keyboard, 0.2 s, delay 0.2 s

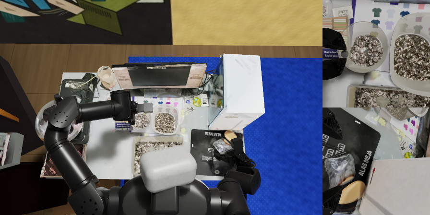R 341 1275 208, -17 82 54, 95 0 30, 92. L -159 1266 358, 6 100 1, 7 0 -100, 16. Camera 1381, 0 95 32, 100 0 0

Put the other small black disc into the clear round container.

L> d2 f25 w1 e1 x7
